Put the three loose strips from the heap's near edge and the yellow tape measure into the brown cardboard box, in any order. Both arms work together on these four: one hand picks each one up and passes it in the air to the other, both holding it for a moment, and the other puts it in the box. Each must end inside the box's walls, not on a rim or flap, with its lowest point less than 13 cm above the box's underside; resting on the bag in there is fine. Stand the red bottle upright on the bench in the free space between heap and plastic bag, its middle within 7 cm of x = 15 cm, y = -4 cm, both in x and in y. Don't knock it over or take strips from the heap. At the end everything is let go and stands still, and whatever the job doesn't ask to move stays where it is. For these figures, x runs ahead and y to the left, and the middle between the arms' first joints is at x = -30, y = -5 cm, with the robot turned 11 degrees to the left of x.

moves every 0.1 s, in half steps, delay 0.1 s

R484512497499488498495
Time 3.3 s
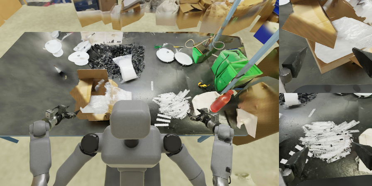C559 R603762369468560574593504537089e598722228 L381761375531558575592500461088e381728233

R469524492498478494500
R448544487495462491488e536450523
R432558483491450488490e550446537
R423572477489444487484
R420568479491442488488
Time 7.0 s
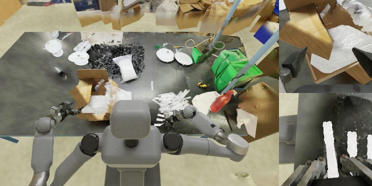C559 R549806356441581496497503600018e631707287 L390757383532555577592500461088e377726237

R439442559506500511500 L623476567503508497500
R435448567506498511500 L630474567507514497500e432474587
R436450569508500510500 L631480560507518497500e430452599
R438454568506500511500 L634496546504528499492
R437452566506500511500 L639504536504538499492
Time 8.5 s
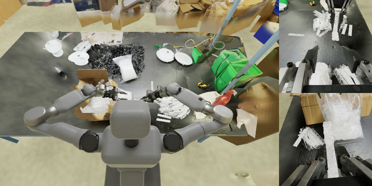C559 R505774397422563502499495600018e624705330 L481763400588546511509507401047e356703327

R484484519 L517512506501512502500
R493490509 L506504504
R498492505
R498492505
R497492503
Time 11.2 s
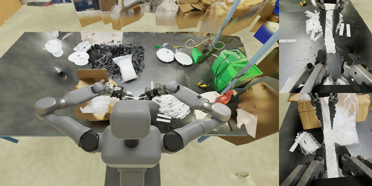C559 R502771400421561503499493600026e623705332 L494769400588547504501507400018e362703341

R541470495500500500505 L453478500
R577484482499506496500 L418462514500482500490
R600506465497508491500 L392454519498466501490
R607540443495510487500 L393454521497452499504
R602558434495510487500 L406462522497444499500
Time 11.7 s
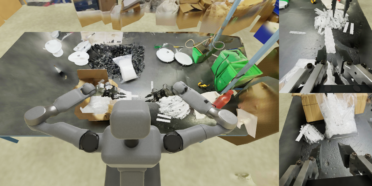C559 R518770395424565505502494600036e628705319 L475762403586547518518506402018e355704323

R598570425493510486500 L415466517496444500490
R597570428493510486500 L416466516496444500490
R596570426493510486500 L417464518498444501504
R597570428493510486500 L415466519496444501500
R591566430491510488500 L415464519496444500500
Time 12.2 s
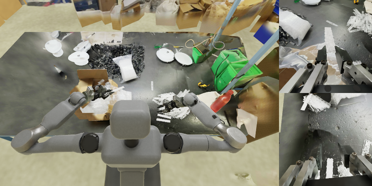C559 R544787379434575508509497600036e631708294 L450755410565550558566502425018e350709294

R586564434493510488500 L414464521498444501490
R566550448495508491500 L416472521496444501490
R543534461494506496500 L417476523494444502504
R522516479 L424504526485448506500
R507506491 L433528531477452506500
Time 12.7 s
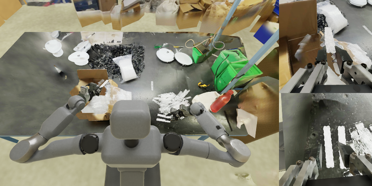C559 R561799367441580509515501599036e630708278 L427750416527555579595499469018e351712287

R500502496 L452564537467462508490
R500502496 L463590544459470509490
L477584534466480506504
L480560527475486503500
L488532513487494500500
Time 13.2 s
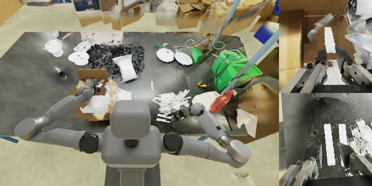C559 R561799367441581509516501599036e630708278 L418767424502577564600500496018e352703311

L493510509496498501490
L496504501
L498502501500500500504
hold
L498502501500498500490
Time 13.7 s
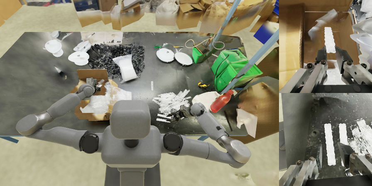C559 R561799366441581508516501599036e630708277 L417769425501579561600500498018e352702315

hold
L500500500500500500504
hold
L500500500500500500490
hold
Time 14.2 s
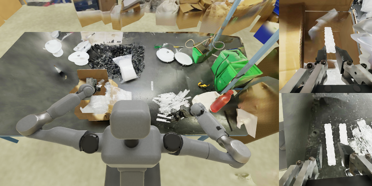C559 R561799366441581508516501599036e630708278 L417769425501579561600500498018e352702315

L498500501500500500504
R488520502 L497518510494500500500
R476540505 L496536518490500502490
R471550502 L493556528484500502490
R475552501 L492570531479500501504
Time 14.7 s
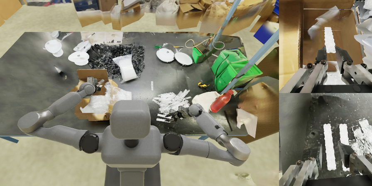C559 R559804367441580509516501599036e630708281 L416774428501582557600500498018e354701319

R487540499 L490568531481498501500
R495528498 L489562528485498499490e523478556
R501514502499500498475 L492546520491498499490e518478536
R501506502500500500475 L490530514497498503504
R501502502500500500481 L498512505501500502517
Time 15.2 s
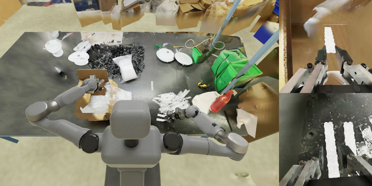C559 R556811367441581508515501599024e631707287 L415789434501589546600500498018e358698332

R501502502500502500494 L502504499500500500516
R501502502500502500494 L502500499499500498513
R503502501500500500494 L502500499500500500505e503488501
R503502501499500498504 Le503488501
hold
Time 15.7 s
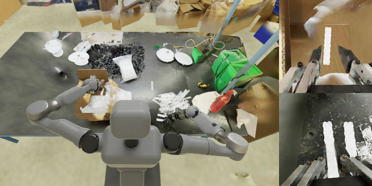C559 R556811367441580508516501599018e631707287 L415790434500589546600501499034e359697333

hold
hold
hold
hold
R498488501 L500472494508500499500
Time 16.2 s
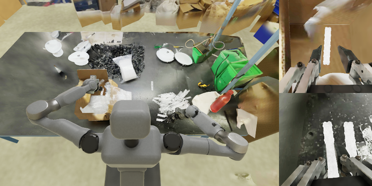C559 R556811367441581508516501599018e631707287 L415790434500589546600501499034e358697331

R494474502 L501446487515500499500
R480454510503498503500 L505404474527504498500
R468440516 L515376467537508497500
R450440531505496507500 L535370455547520493500
R434442542506494511500 L552378451548532493500
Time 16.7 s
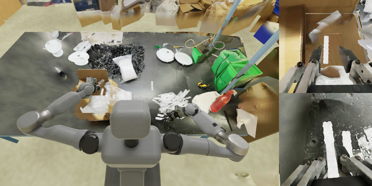C559 R552803369441580508515502599018e631708287 L416769429504576565600500494034e353700315

R428450546506492511500 L572416446539544490500
R426452549506492511500 L583444452533552492500
R426452549505492509500 L588482455521554494500
R429454550505492509500 L593504459511556496500
R429454550506490511500 L596520464506558498500
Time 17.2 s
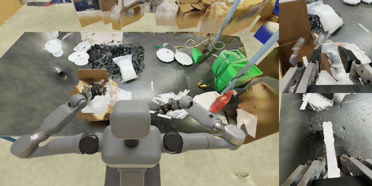C559 R534791380433574507510499599018e631707301 L437752417541552575587501451034e351711291

R429454550506492511500 L589528471504558499500
R429452550506492511500 L591534470504560499505
R428452548506492511500 L590534473504558499505
R431454549506492511500 L589536475502558499505
R432456547504492511500 L589534475504558500500
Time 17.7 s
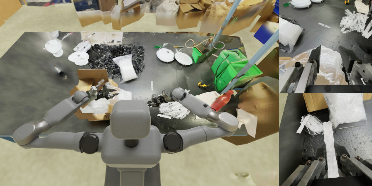C559 R516780391426567505504496600018e628705319 L463758407577547544548503412038e351705305

R441462541503494509500 L583532477504556500500
R451468535505496507500 L582532478504554500500
R462476525504496505500 L560526488503540501500
R469478520501496504500 L541520495503526501500
R483486513 L518510502503512501500
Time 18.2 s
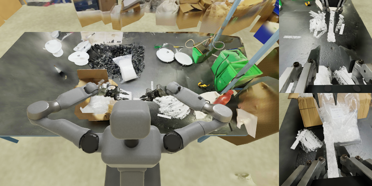C559 R503773399421562504500494600018e624704331 L484764400589546507504507400039e359698333

R494494507 L503504503
L496500506
L498500505
L497500503
L499500503
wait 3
L518510502
L537520501
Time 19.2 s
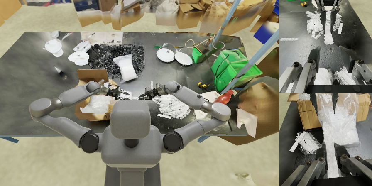C559 R502772400421561503499494600018e623704334 L486765401588546504501508400039e361697338

L544524497
L541522495
L526512497499500498472
L509504497497500499472
L501500497498500501479
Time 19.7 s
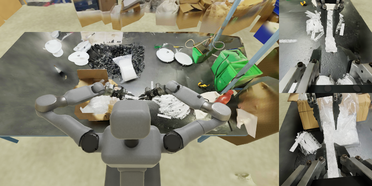C559 R502772400421561503499494600018e623704334 L494769401589546504501508400026e365698344

L500500500500500500493
L500500500500500500494
L500500500500500500494
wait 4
R502500499500500500519
R502500499500500500519
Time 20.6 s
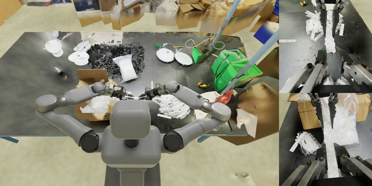C559 R502771400421561503499494600019e623704333 L494769401588546504501507400018e364698343

R521484499500500500515 L478488499
R540470498502500499505 L454476498
R577484488500506496500 L415462508500482500490
R602504475497510493500 L392456514498466501490
R611538461494514489500 L393458516496454500504
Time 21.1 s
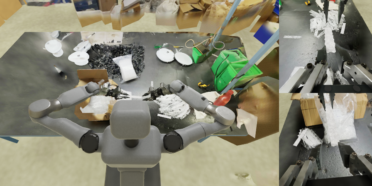C559 R513769398422563504500494600036e626704325 L481764402588547511509507401018e359698332

R607558454495516487500 L406464518496446500500
R606570446493516486500 L414468515496444500490
R605570444493516486500 L417466512496444500490
R606570446493516486500 L418464514496444500504
R604570446491516486500 L418464515497444499500
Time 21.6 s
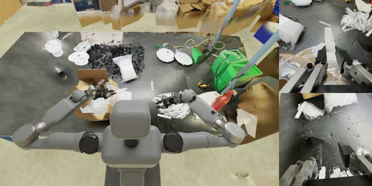C559 R540784387432573511512497599036e631707301 L455756409571549551557502418018e351707299

R598566449491516486500 L418466515498444501490
R595564452493514488500 L418466515496444501490
R571548463495510491500 L419470517496446501504
R550536473495508493500 L418474520494446502500
R523516487 L424504524484448504500
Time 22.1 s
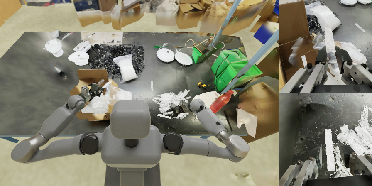C559 R562798376442580513523500597036e631708284 L431750415535553577591499459018e351714286

R509506495 L435528531477452506490
L453566535465462509490
L465594539459470509504
L476586532466480506500
L481564524476488505500
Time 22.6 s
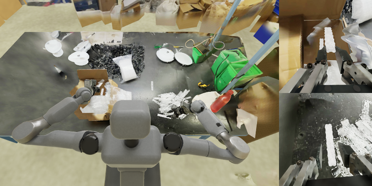C559 R564799375443581513524501597036e631708283 L418763423504574567600499494018e351703307

L490532512488494502490
L495512504
L497502499500500500504
hold
L500502500499500498490
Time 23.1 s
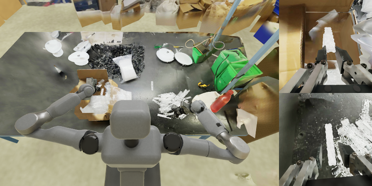C559 R564799375443581513524501597036e631708282 L416769426501579561600501498018e353699315

hold
L499502498498500501504
hold
L500500500500500500490
hold
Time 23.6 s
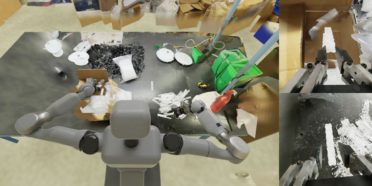C559 R564800375443581513524501597036e631708283 L416769425501579561600500498018e353698316

R484512504 L499518509494500500504
R470524507 L498536518489500500500
R453534507 L493556528483500500500
R447540507 L488568532479498501490
R456538503 L487566533482498503490
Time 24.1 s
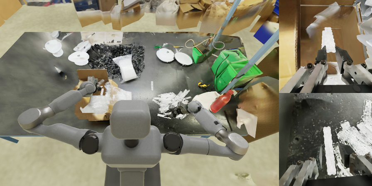C559 R559804378443581515525500597036e631708288 L417777429502584554600500498018e355696322

R468536499 L489560528485498501504e528474558
R482528498 L494546517492498501500e521476539
R492522496 L492530514496498501490
R497512499498502501475 L496512506500500500516
R497504499498502501475 L499504503500500500517
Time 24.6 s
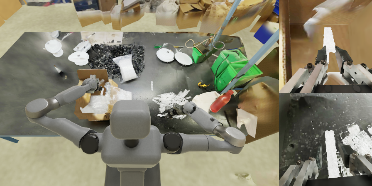C559 R553811379443581514524500597033e632707295 L415789434501589546600500498019e360692333

R499502498500500500481 L500500500500500500514e505486502
R499502498500500500494 L502500499500500500505e505486502
R497502499500500500494
R497502499500500500494
R499502498500500500504
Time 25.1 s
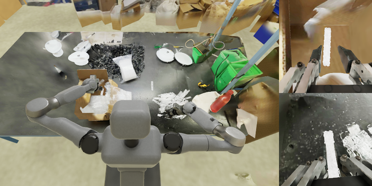C559 R553811379443581514525501597018e632707295 L415789434501589546600500498034e360691333

R499500498
R496490500 L499474492508500499500
R492478501 L501446487515500501500
R483458506 L509406473527504498500
R475442514503498503500 L519376465539510496500
R455438523505494507500 L536372454546520491500
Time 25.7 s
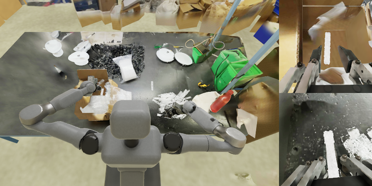C559 R551807378443581513525502597018e632707295 L415776431501581558600501497034e356694321

R443442530505490509500 L556380449548532491500
R432446534506488511500 L579416447540544492500
R430448535506488511500 L591444451533552492500
R430450537506488511500 L601482456521556492500
R431450538508488510500 L602506460511558494500
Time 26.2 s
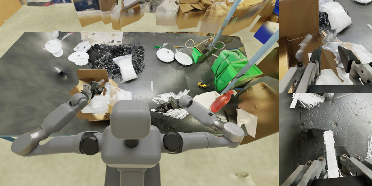C559 R536794384435575511517501599018e631707304 L432753420532554577592501461034e351711293

R431450538508490510500 L604524465506560498500
R430450537506490511500 L602532471504558499500
R430450537507488512500 L604536470504558499505
R430450537507488512500 L602538471504560500505
R432452536506490511500 L600538471504560500506
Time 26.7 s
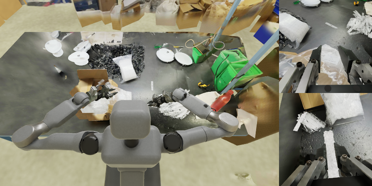C559 R518783392427568507508498600018e628706318 L461757410571548552558503418036e351705303

R434454535508490510500 L599538474503558501500
R445460529507492508500 L595538475503556501500
R456466525505492507500 L592534478504554500500
R465472521502494506500 L568526488504540500500
R473476519504496505500 L547520493503528501500
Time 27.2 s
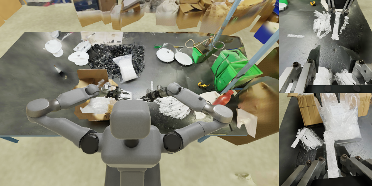C559 R505774399422562504501494600018e624704330 L487765401588546512510506401040e361692335

R485486510 L521510499501514502500
R494492507 L506504504
R500494504 L498500505
R499494503 L498502501
R499494503 L500500500
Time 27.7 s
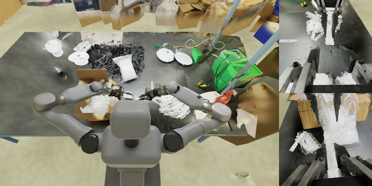C559 R502772400421561504499493600018e623704333 L491766401588546504501507400040e366691343

R499494503
R499496503
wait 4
L517510500
L536520499
L544524497
